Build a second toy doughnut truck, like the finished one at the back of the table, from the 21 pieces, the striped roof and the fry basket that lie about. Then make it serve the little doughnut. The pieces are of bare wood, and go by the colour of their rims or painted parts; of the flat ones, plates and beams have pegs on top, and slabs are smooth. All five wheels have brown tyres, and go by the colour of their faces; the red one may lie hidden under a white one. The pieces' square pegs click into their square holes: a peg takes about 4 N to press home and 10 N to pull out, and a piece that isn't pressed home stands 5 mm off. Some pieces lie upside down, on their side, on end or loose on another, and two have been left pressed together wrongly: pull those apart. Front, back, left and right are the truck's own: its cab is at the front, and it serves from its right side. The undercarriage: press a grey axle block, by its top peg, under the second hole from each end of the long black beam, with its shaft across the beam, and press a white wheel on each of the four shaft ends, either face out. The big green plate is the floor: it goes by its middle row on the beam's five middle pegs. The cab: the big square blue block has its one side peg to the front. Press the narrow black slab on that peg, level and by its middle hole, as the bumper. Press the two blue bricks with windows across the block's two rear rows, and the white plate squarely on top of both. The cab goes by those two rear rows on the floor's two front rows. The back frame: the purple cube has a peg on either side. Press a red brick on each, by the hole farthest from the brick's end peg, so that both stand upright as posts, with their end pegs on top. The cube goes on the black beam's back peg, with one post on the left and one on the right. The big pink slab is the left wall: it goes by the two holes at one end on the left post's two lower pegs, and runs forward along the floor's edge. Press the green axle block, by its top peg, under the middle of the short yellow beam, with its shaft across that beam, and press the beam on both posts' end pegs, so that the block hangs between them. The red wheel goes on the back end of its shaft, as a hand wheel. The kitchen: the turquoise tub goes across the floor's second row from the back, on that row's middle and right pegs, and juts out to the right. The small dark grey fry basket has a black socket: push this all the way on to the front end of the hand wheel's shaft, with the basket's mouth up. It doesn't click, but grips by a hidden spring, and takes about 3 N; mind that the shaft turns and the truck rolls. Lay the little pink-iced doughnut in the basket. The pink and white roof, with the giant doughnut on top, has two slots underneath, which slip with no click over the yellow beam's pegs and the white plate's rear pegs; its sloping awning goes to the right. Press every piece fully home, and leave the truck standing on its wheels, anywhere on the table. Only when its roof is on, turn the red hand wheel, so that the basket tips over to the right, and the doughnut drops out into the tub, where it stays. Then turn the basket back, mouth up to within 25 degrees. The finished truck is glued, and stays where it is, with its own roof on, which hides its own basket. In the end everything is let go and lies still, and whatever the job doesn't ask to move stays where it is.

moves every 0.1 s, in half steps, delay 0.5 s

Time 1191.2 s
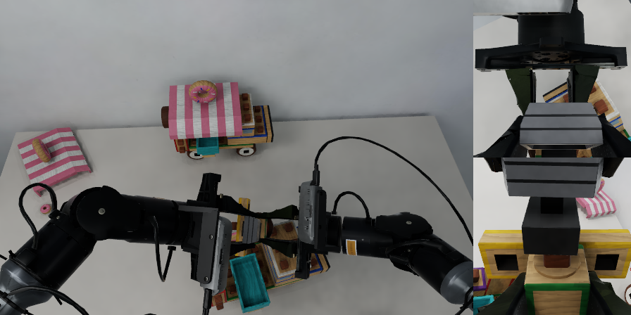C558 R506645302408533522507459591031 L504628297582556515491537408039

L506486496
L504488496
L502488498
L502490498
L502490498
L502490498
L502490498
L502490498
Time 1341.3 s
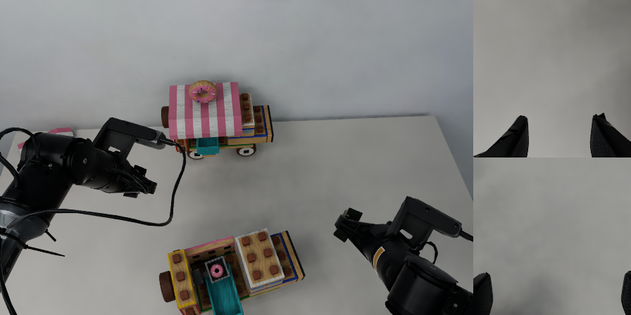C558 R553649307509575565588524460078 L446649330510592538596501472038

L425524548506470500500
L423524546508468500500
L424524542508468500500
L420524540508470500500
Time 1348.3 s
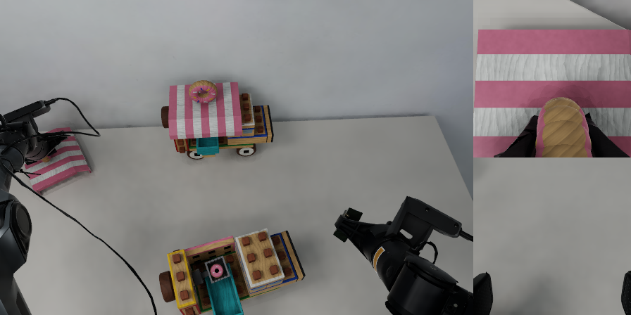C558 R553649307509575565588524460079 L373691373473586544584498554022

L566344534518516507490
L573346526518518505490
L571350518516518505490
L578350510518518505490
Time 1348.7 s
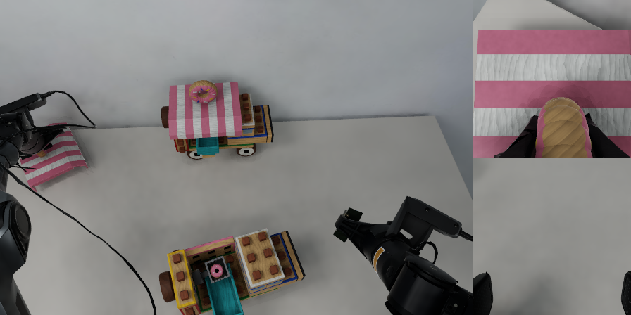C558 R553649307509575565588524460079 L374678375473585546585499553022

L586348509520520503490
L604354506522526503490
L614362500520532503490
L616386496516532503490
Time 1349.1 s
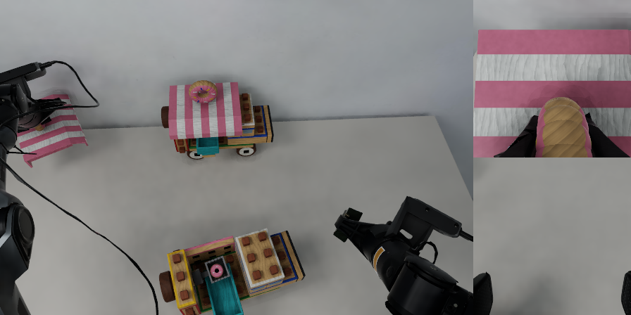C558 R553649307509575565588524460079 L382661379474581552588499547022

L611410490512532503490
L603428485508530502490
L571448488506522502490
L571456484506522502490
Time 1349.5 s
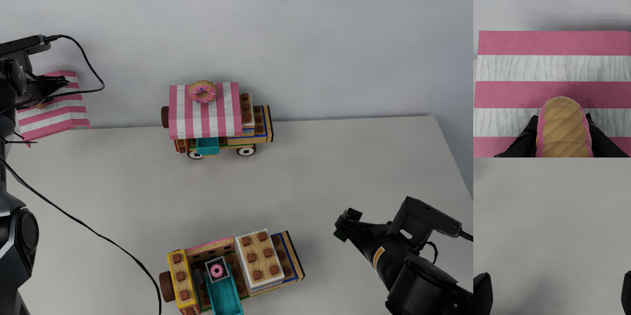C558 R553649307509575565588524460079 L394642380478577560593498537022

L579454482506526502490
L591450477506530502490
L575458482506524502490
L577462478504524502490
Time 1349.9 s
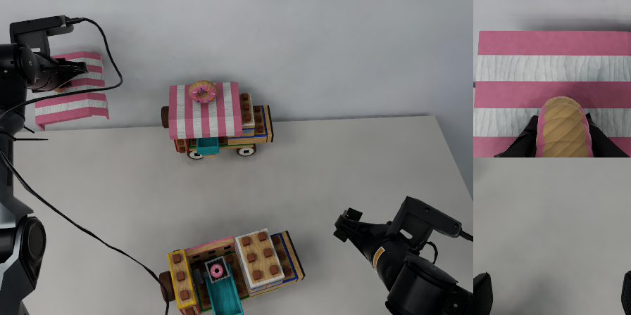C558 R553649307509575565588524460079 L409632380487574566597498522022

L582464472504526502490
L592460467504530502490
L572464474504524502490
L574464470504526502490
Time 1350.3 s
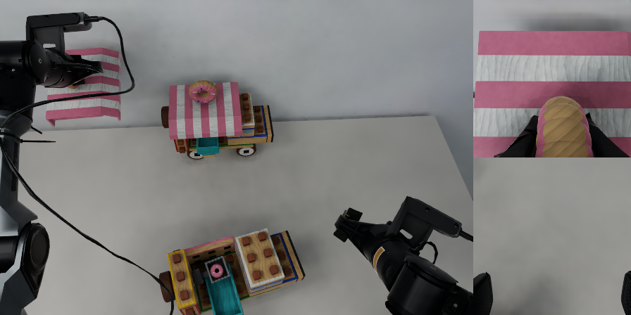C558 R553649307509575565588524460079 L419627379494573569600499510022

L578464466504528502490
L588460459506532502490
L570464466506524500490
L572464462506524500490
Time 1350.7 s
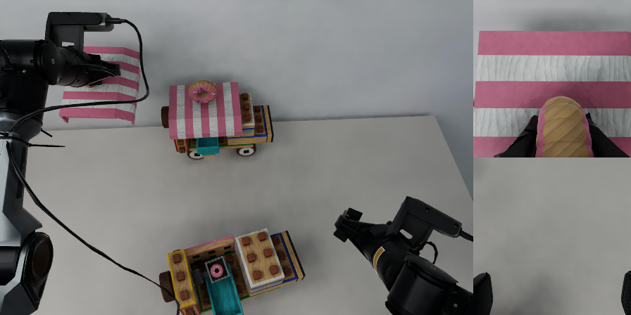C558 R553649307509575565588524460079 L430624376501572569600501497022

L574462460506526500490
L583460454506532502490
L568464462506526500490
L566466455506526500490
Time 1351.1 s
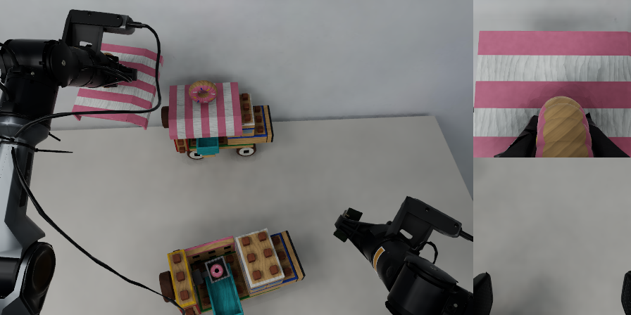C558 R553649307509575565588524460079 L441620372509571570599503484022

L571466450506528500490
L579462444506532502490
L564466455506526500490
L563466449506526500490
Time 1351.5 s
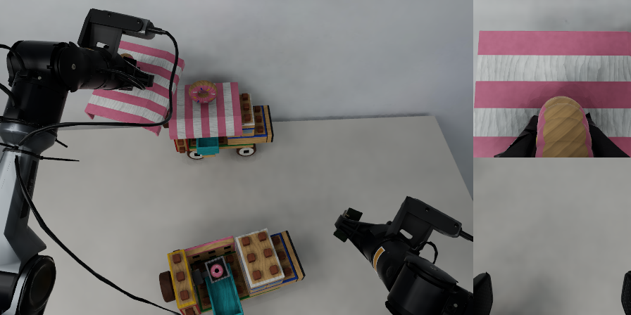C558 R553649307509575565588524460079 L451617368517570569596505472022

L567466444508528500490
L574462436508532502490
L559468449506526500490
L557466445508526500490
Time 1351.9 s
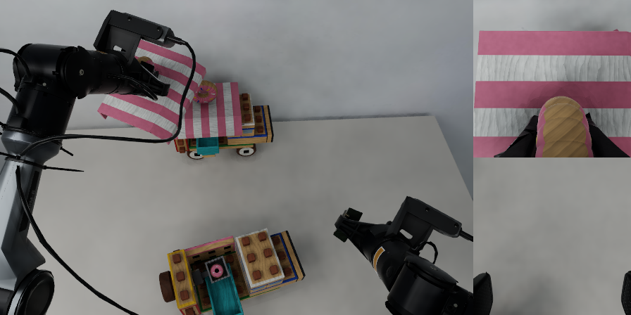C558 R553649307509575565588524460079 L461613362525569568591507459022

L559466437508528500490
L568464430508532500490
L574460422510536501490
L570462418510536501490
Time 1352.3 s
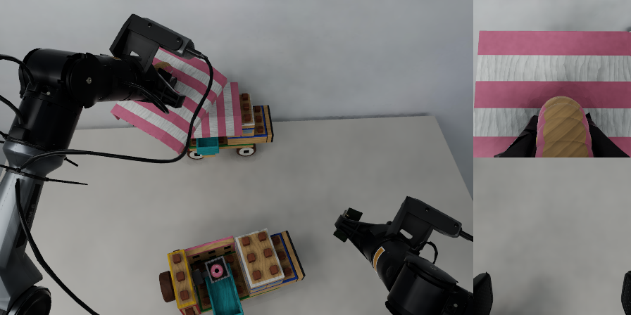C558 R553649307509575565588524460079 L470610355533568566585510448022

L567466417508536500490
L563474413506536500490
L559484409504536500490
L557492407504536502490
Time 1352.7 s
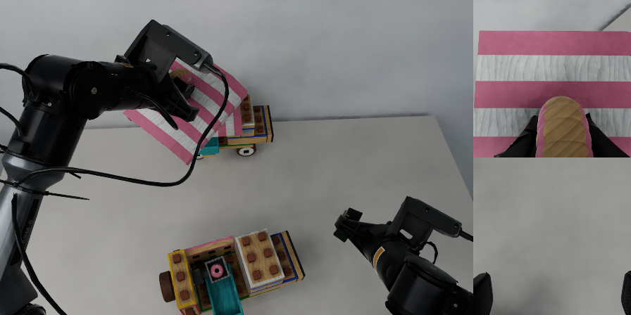C558 R553649307509575565588524460079 L479606347541566563576513437022

L547512410498532504490
L539528414494528504490
L533540416492526506490
L523526437494520502490
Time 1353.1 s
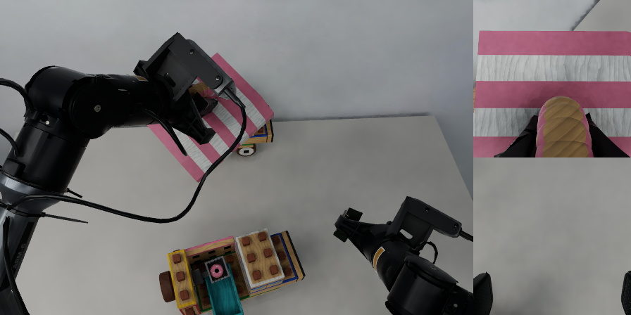C558 R553649307509575565588524460079 L488603336551565557564516425022

L517530445494516502490
L511538447492514504490
L511552441488514505490
L511536452492512502490
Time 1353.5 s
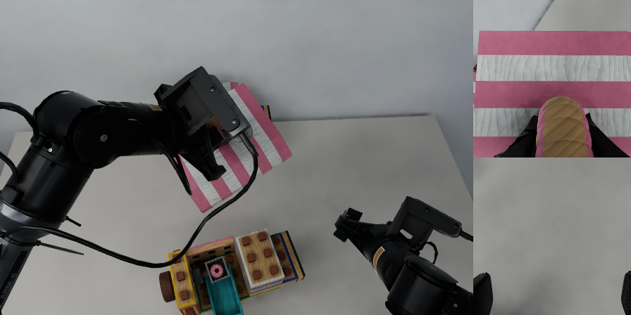C558 R553649307509575565588524460079 L494609324556569546551516415022

L509536452492510502490
L507540446492512502490
L505550438490512503490
L505534452492510502490
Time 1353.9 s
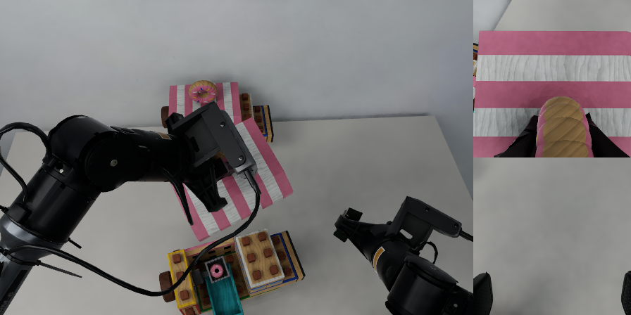C558 R553649307509575565588524460079 L495618316555575538544512411022

L503536452492510502490
L499540446492510504490
L497550438490512503490
L501534450492510502490
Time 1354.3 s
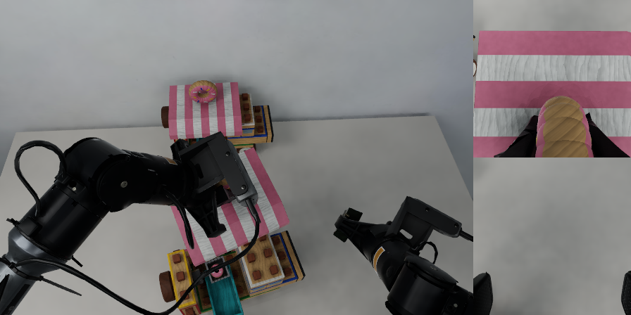C558 R553649307509575565588524460079 L495628308552580529540507409022

L500530458494510502490
L500524462494508500490
L500524460494508500490
L500520464494508500490
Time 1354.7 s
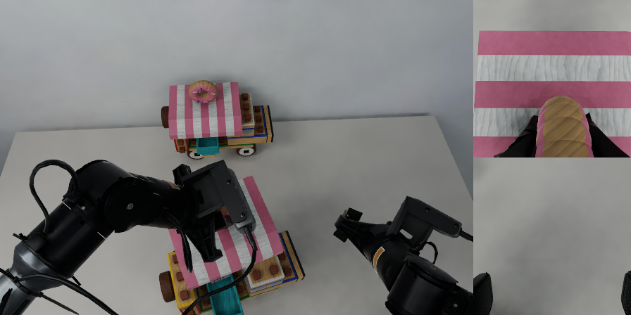C558 R553649307509575565588524460079 L493636302550584523537504407022

L503510472498506498490
L505508478500506496490
L507508482500504496490
L507508484500504496490
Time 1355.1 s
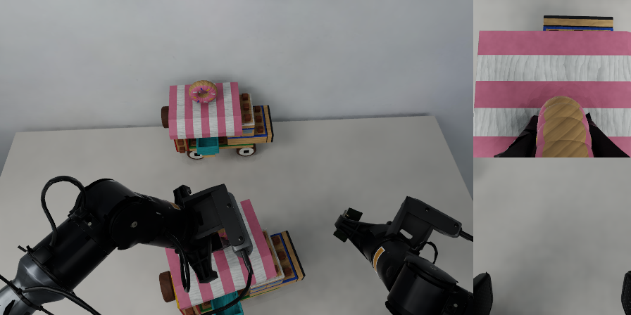C558 R553649307509575565588524460079 L492642297547586518534501406022

L507508484498504496490
L507504484500504496490
L507504486500504494490
L507506488500504494490
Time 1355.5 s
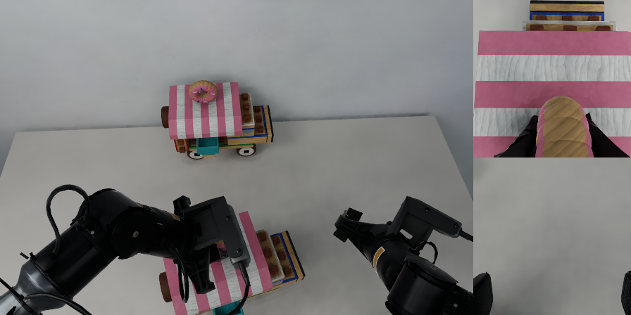C558 R553649307509575565588524460079 L491646294547587516532500405022

L507502488500504494490
L507496490
L507496490
L505496490
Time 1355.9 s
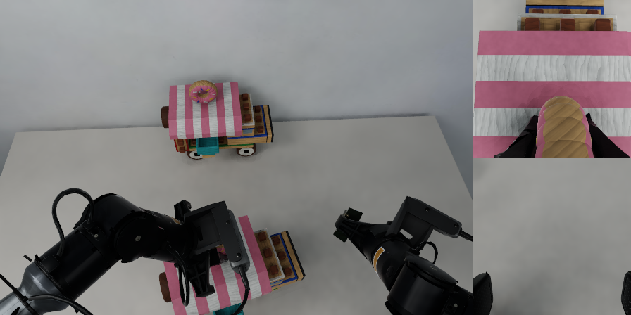C558 R553649307509575565588524460079 L491648294546587515532500405022

L505494490
L505494490
L505496490
L505494490
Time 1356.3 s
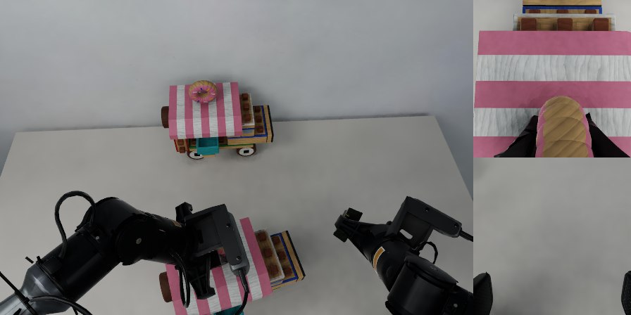C558 R553649307509575565588524460079 L491649293547587515531500405022

L505494490
L505496490
L505494490
L505494490
L505494490
L505496490
L505494490
L502496492
L502494492
L502494492
L502494492
L502496492
L502496492
L504496494
L504496496
L504496496
L504496496
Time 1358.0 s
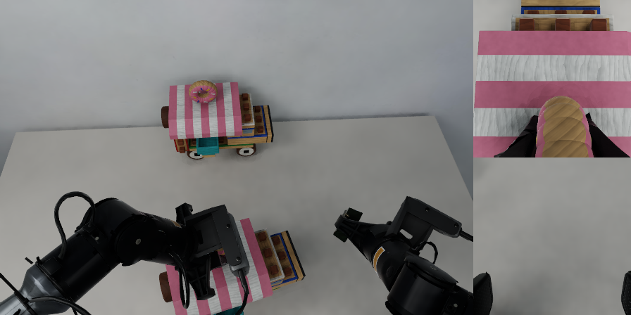C558 R553649307509575565588524460079 L491649293548587515531499405022

R494504494496502506500 L504496496
R489510485491504514500 L504496496
R477516475485506525500 L502496496
R468518466480510533500 L502496496
R458516462478510539500
R452512461476512543500
R448504461478512545500
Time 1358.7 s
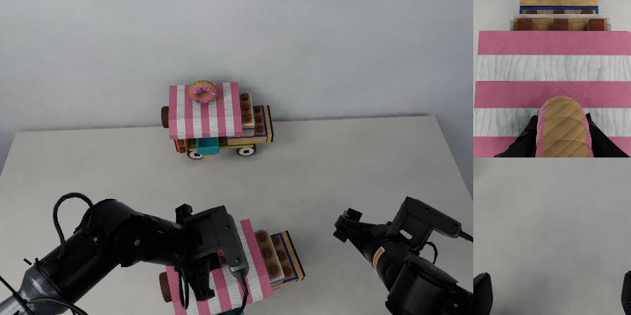C558 R552649306509577564588525458079 L492649293548586515531499405022

R446498463477514547500
R444490465479514547500
R442484467479514547500
R440478469479514547500
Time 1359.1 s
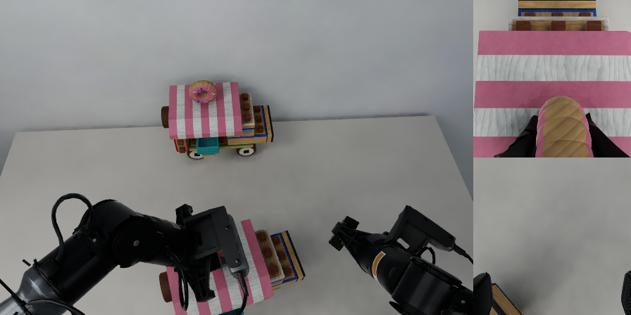C558 R547653299496586552579535449079 L492648292549586515530499405022

R440474469479514547500
R439468471479514547500
R439462473479514547500
R441456475479514547500
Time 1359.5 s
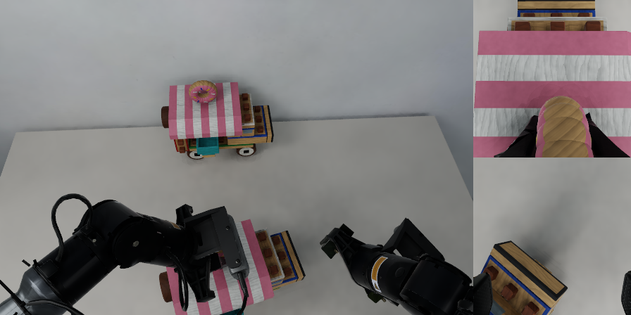C558 R540654294481589542567543439079 L492648292549586515530499405022

R441452477481514547500
R443448479481514549500
R445444481481516549500
R447440483481514547500
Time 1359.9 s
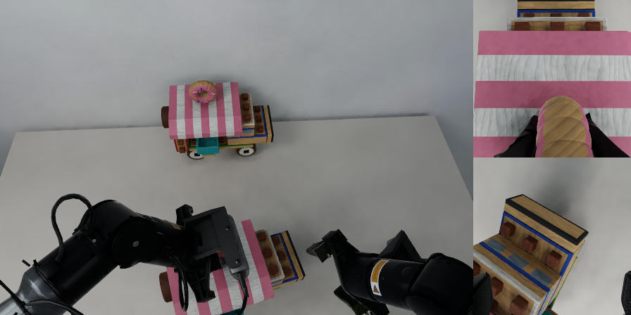C558 R532651289464587533551548429079 L492648292549586515530499405022

R451438485482514545500
R458440490484512539500
R464444492486512535500
R474452497491510528500
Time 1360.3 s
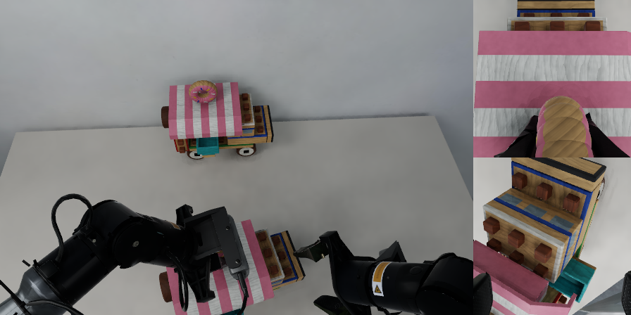C558 R524645285446580527534550420079 L492648292549586515530499405022

R480460499493508524500
R486470501497506516500
R490476503499504512500
R494482504502502508500
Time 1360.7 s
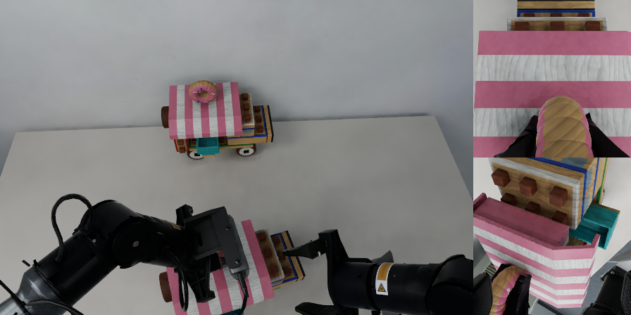C558 R518638283433570523519547414079 L492648292549586515530499405022

R494484502500502506500
R496484502
R496486502
R496486502
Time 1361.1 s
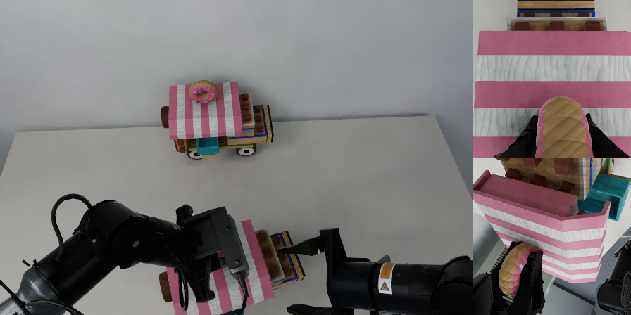C558 R516635282429566523513545412079 L492648292549586515530499405022

R496486502
R496486502
R496486502
R496486502
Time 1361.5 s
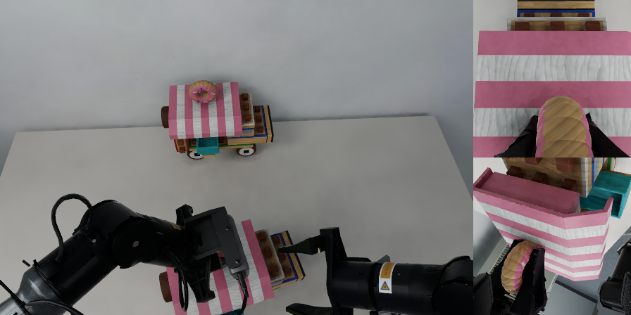C558 R516634282428565523512545411079 L492648292549586515530499405022

R496486502
R496488502
R498492502
R498494500
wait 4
L502500498500500498490
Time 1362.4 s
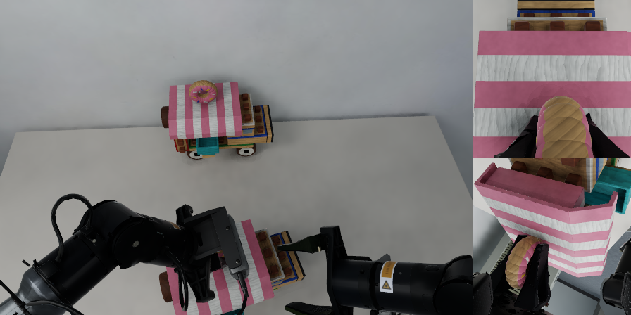C558 R515633282427565523511545411079 L492648292549586515530499405022

L504500496500500494490
L504502496500500492490
L504502498500500494490
hold
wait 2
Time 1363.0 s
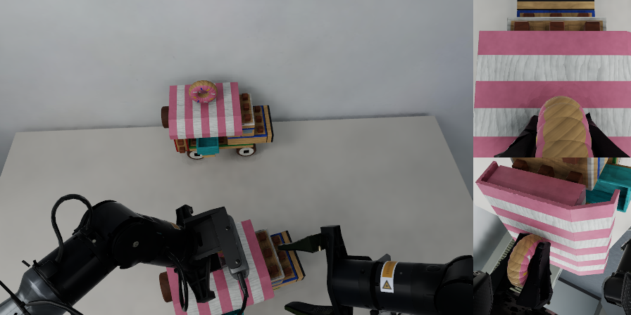C558 R515633283427564524511545411079 L492648292550585514530498405022

L498502504
hold
hold
hold
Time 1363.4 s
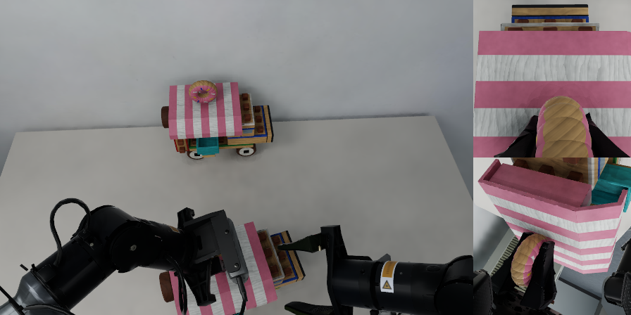C558 R515633283427564524511545411079 L493648291552584514530498405022

hold
L496502504
L496504504
L496504504
L496504504
L498502504
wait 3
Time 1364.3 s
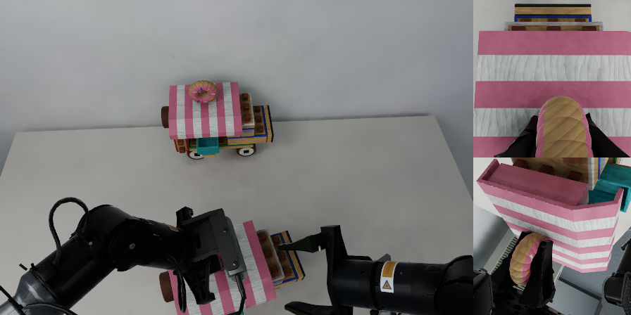C558 R515633283427564524511545411079 L492649292552584514530498405022

L500502502
L500504502
L500506502500498502490
L502508502
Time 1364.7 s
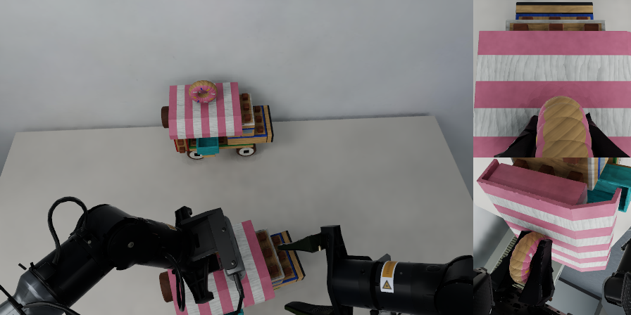C558 R515633283427564524511545411079 L492649292552584515530498405022

L502508500498500502490
L500510502
L500512500
L502514500496500504490
L502514500496500504490
L502514500
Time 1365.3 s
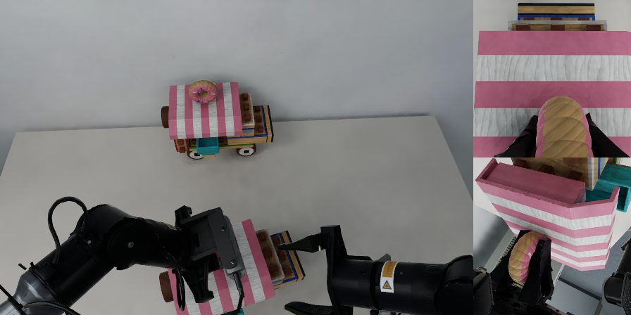C558 R515633283427564524511545411079 L492649293553584515530498405022

L502514500496500504490
L502514502
L502514502
L502514500
L502516500496500504490
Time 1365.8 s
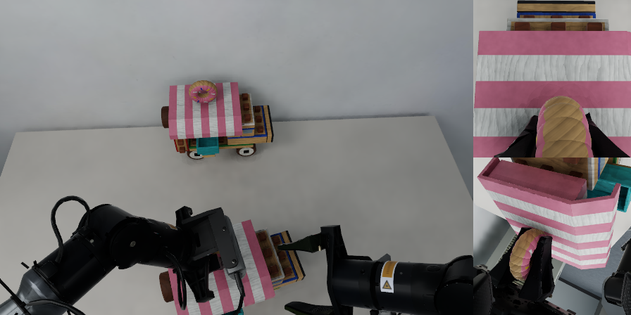C558 R515633283427564524511545411079 L492650293552584514531498405022

L502516502496500506490
L502518502496500506490
L500516502496500506490
L500512502
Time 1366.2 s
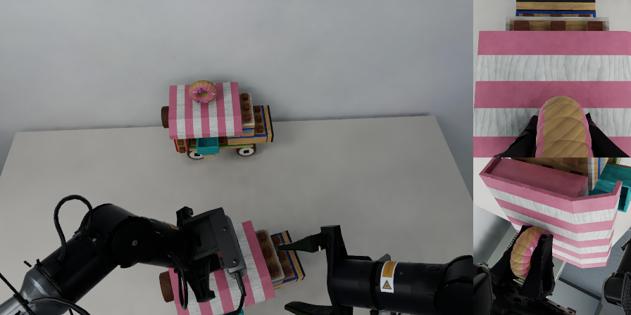C558 R515633283427564524511545411079 L492651293552584514531497405022

L500510502
L500510502
L500510502
L500510502
L500500500500500500490
